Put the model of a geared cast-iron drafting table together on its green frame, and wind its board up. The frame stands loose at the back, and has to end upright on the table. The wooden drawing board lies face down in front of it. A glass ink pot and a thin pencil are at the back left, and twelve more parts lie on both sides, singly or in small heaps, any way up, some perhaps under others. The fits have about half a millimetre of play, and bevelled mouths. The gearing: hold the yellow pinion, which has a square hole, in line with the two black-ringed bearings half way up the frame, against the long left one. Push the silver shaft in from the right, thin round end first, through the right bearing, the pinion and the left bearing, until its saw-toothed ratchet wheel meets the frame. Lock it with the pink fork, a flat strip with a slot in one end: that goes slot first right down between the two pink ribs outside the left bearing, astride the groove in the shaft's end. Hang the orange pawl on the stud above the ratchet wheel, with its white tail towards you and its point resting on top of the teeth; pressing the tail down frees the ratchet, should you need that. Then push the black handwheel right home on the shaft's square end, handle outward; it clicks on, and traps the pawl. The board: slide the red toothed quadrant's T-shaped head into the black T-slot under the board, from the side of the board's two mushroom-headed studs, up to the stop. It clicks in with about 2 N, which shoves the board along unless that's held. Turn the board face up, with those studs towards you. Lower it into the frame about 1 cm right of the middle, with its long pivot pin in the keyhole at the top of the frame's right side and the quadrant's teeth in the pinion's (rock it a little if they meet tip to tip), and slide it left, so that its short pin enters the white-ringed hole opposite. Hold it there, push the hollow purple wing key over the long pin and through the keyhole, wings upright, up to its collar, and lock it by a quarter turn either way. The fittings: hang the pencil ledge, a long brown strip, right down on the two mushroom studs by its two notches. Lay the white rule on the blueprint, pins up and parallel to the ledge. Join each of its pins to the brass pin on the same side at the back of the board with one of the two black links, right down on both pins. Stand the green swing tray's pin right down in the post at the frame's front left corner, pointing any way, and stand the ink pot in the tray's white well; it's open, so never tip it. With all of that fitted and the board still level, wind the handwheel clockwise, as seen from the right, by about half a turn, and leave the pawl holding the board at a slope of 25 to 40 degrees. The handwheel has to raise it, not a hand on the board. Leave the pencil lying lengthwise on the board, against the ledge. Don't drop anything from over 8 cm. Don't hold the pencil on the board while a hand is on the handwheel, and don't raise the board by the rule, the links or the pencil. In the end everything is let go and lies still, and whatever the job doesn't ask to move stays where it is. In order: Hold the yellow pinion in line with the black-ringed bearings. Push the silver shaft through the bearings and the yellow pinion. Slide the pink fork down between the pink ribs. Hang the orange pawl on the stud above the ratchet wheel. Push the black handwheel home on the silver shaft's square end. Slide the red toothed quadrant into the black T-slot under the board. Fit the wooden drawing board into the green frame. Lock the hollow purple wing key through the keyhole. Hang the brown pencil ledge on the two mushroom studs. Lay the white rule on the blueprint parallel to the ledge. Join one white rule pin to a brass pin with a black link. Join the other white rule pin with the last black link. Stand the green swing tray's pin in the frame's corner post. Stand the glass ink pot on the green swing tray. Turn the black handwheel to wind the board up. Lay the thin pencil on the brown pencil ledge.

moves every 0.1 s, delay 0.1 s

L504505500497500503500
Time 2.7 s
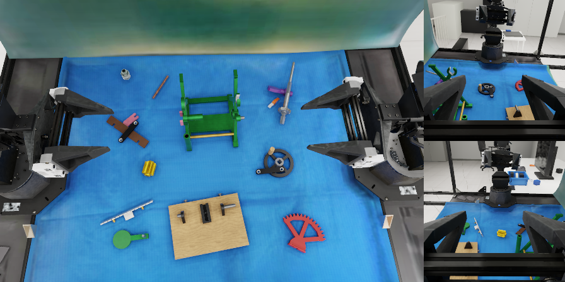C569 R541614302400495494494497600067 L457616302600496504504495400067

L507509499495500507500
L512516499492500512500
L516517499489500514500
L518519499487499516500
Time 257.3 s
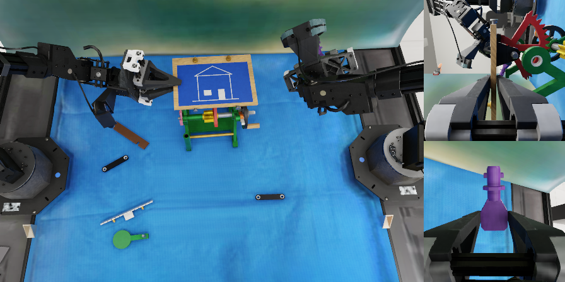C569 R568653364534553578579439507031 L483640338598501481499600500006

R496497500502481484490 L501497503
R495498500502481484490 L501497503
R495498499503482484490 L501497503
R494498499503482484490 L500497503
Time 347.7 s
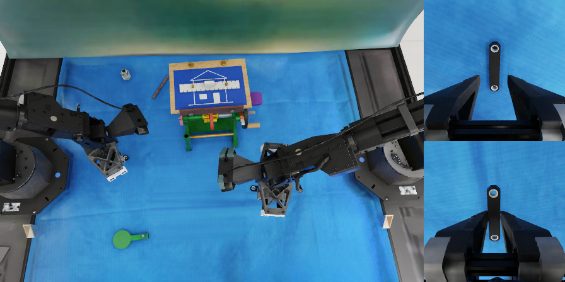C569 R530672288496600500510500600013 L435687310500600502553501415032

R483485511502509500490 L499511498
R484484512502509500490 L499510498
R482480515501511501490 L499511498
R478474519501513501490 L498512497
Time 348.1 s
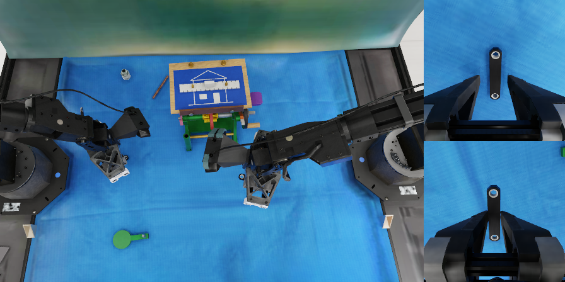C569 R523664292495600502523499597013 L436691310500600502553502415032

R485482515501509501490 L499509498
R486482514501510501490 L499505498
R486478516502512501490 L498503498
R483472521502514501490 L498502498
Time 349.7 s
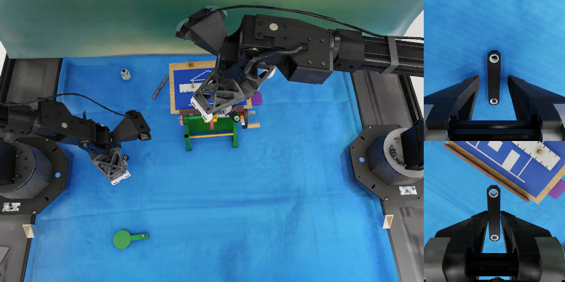C569 R507630323491599509582502557013 L435693310499600502553502415032

R500510538496522498490
R501516538496521498490
R502518536496520498490
R501514526497514498490
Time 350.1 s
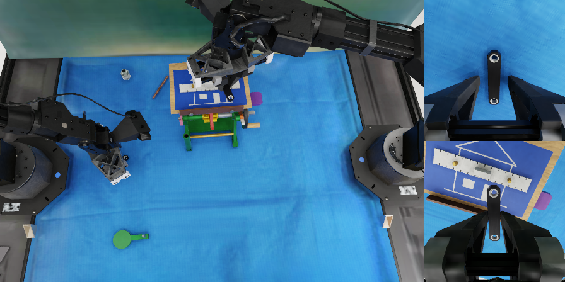C569 R506634336496600506594502533013 L435693310499600502553502415032

R501513521498511498490
R501511517498510498490
R502511516498509498490
R502509515498508499490
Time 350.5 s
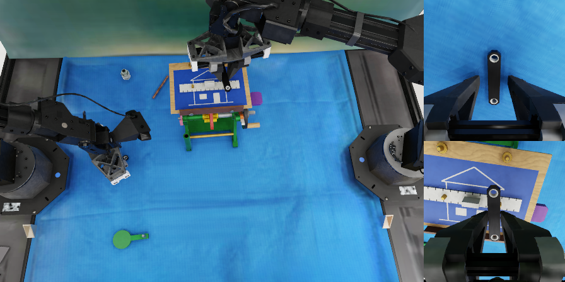C569 R507637343498600503598501520013 L435693310499600502553502415032

R502507512499507499490
R501507510499506499490
R501506508499504499490
R501505508499504499490
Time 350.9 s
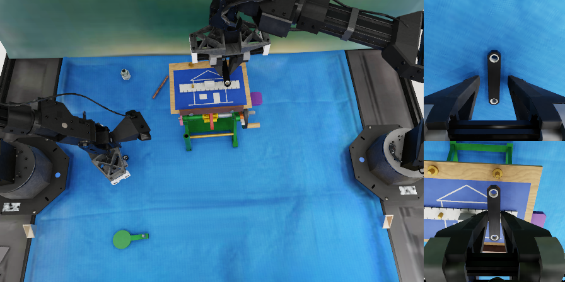C569 R507639346499600502599501513013 L435693310499600502553502415032

R501505508499504499490
R501505508499504499490
R501504506500503499490
R500503502
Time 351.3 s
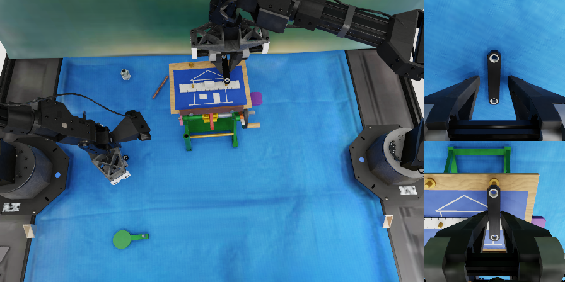C569 R507640349500600501600500509013 L435693310499600502553502415032

R499502500
R499502500
R499502500
R499502500
hold
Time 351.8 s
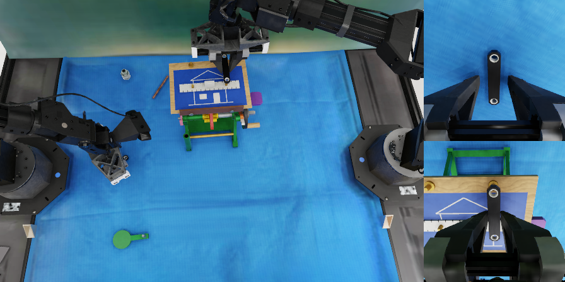C569 R507641349500600501600500508013 L435693310499600502553502415032

hold
hold
hold
L500500500500500500474
L500500500500500500474
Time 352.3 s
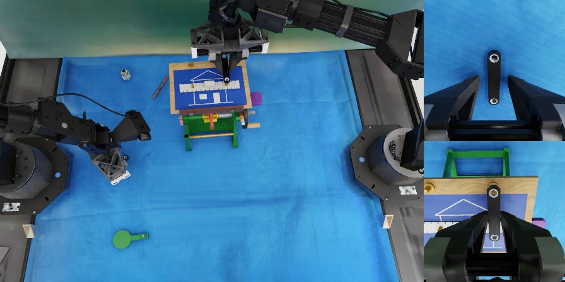C569 R507641349500600501600500508013 L435693310499600502553502415021

L500500500500500500486
L500500500500500500494
L500500500500500500494
L500501500500500500494
L500492500
L500485500
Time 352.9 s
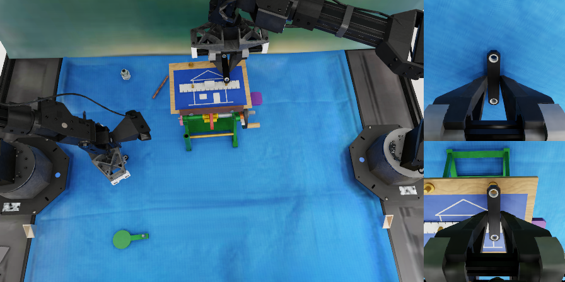C569 R507641349500600501600500508013 L435693310499600502553502415013

L501476500
L504470501
L506471501
L506474501
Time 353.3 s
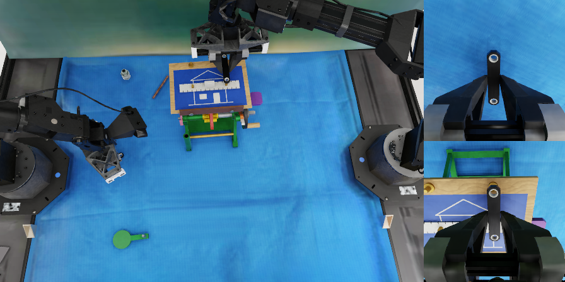C569 R507641349500600501600500508013 L434685309498600502553503415013

L506483501
L506490501
L505495501
L506496501
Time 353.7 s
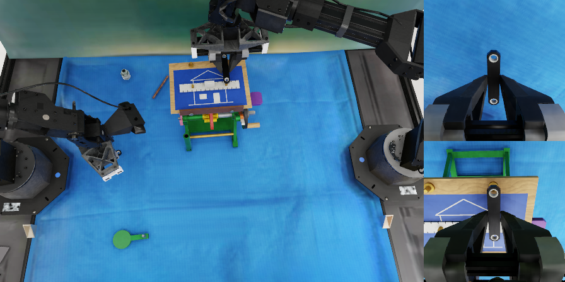C569 R507641349500600501600500508013 L434682309498600502553503415013

L504497501
L502498500
hold
hold
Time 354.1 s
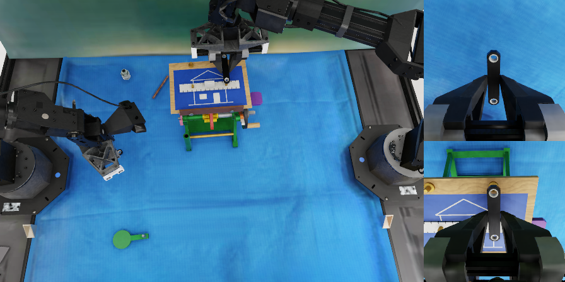C569 R507641349500600501600500508013 L435681309499600502553502415013

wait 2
R500501500
R500502500499499500490
R499502499
hold
R500502499
R500503500
R500504500499500499490
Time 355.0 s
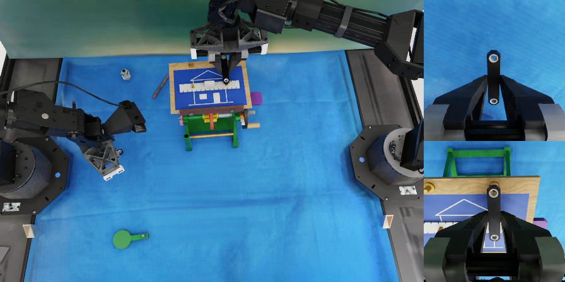C569 R507641349500600501600500509013 L435681309499600502553502415013

R501506499
R501505499
R501504499
R501504499499500498490
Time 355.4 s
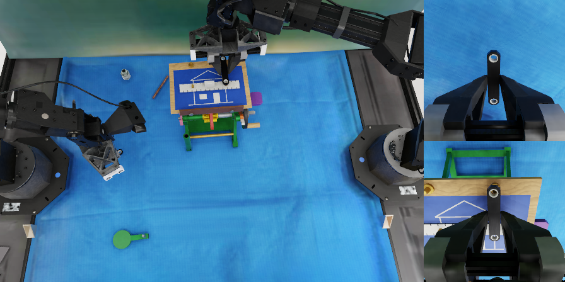C569 R507642349500600500600500509013 L435681309499600502553502415013

R502505499
R501505499
R502505498
R502505498
R502505499
R502505499
R502505499
R502505499
R502505499
R501504499
R502505499
R502505499
R501504499
R501504499
R502502499
R501499499500500500490
R502497499500500501490
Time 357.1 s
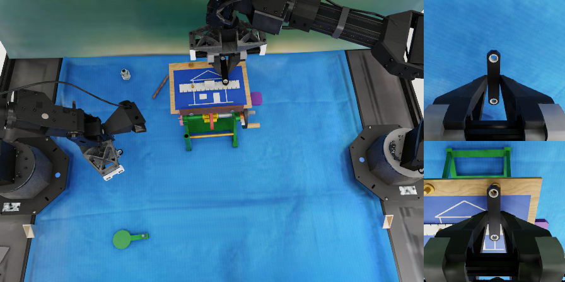C569 R507643349502600499600498509013 L435681309499600502553502415013

R500492499
R500490500
R501490500
R501490500
R501490500
R501491500
R501493500501499501490
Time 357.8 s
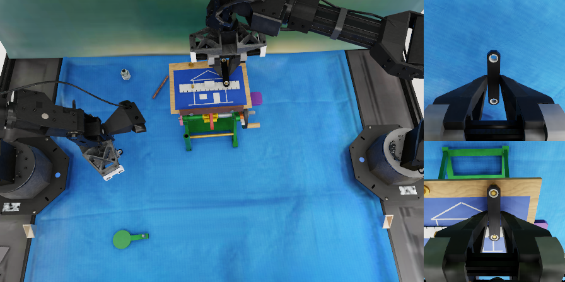C569 R507644349502600499600498509013 L435681309499600502553502415013

R500496500
R500498500
R500499500500500500490
R500500500
R500501500
R500502500499500499490
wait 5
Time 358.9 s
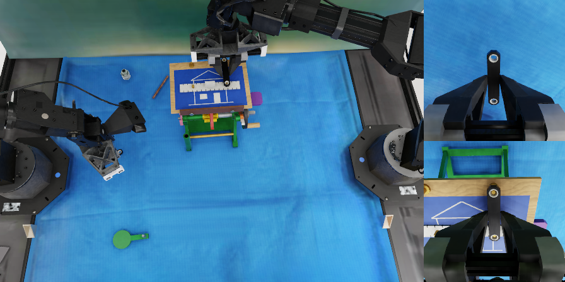C569 R508643349503600499600497509013 L435681309499600502553502415013

hold
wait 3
R500501500501499501490
R500501500501499502490
R500502500502500503490
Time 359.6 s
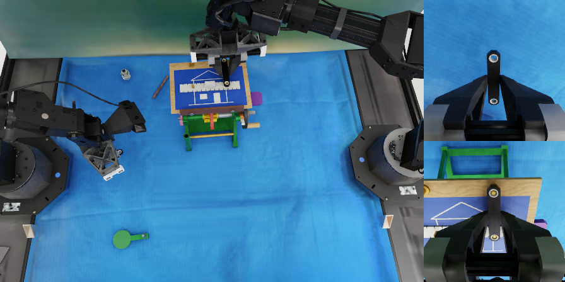C569 R507644349503600499600497509013 L435681309499600502553502415013

R500501500502500504490
R500501500501500503490
hold
hold
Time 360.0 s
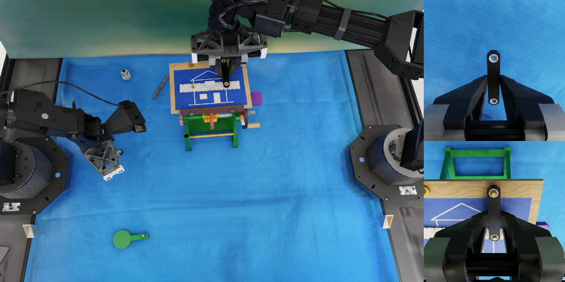C569 R507644349500600500600500509013 L435681309499600502553502415013

hold
hold
hold
hold
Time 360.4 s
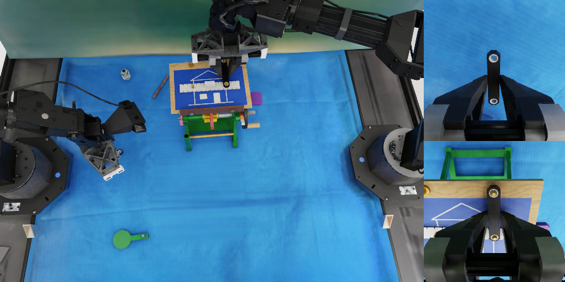C569 R507644349499600500600501509013 L435681309499600502553502415014

hold
hold
R500500500500500500519
R500500500500500500519
R500500500500500500515
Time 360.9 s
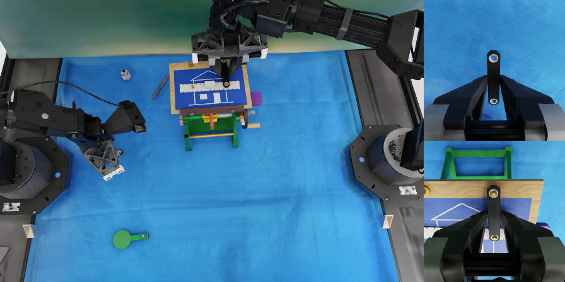C569 R507645349499600500600501509029 L435681309499600502553502415014

hold
hold
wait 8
R500490500 L508491505500495500490
R499479500 L516482509499491500490
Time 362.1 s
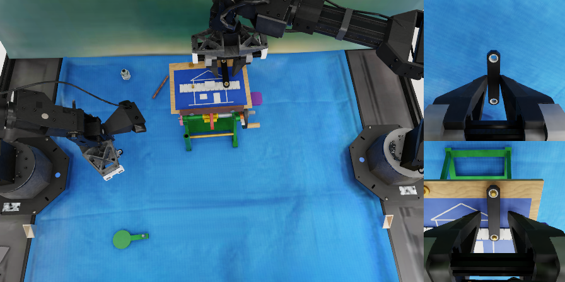C569 R508644349500600500600500509031 L435680310499600502553502415014

R502465494502497502500 L525469517499484499490
R504457488504494504500 L530460523498480498490
R507462481506490505500 L527459523498480498490
R508472476507488505500 L522462522498482498490
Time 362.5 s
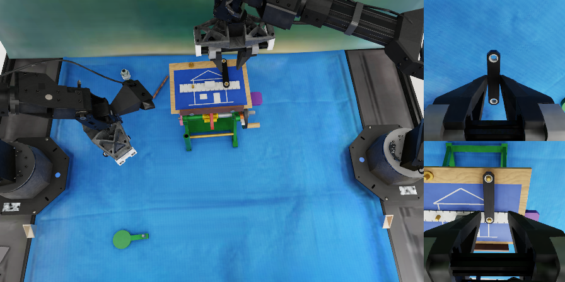C569 R510633346497600502599502514031 L444667316501600501569500427014

R510483473507488504500 L519465519498484498490
R507491481505492503500 L513476513498489499490
R508493483505491503500 L511475514498489499490
R512494483505490503500 L512470517498488499490
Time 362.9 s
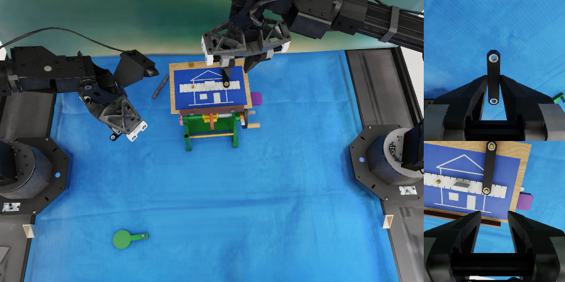C569 R513628339492599508596506526031 L449657321503600499578497438014

R514493479506488504500 L513465520498486498490
R509496483504491502500 L509475515498489498490
R510497483505491502500 L512477515498489499490
R513499483505490503500 L516474518499487499490
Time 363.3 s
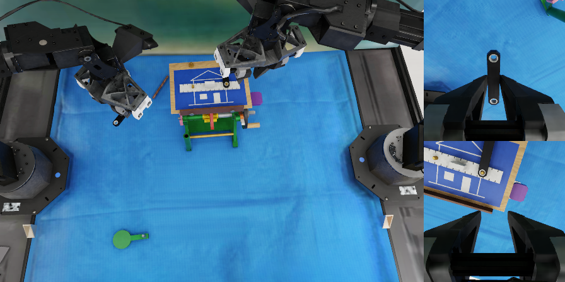C569 R518626333487598512592507538031 L452648327504600498586495449014

R516498481506488504500 L519470521499484499490
R517499479507487504500 L524473523499483500490
R518501480507486503500 L529478522499483501490
R516502482507487503500 L530483520499485501490
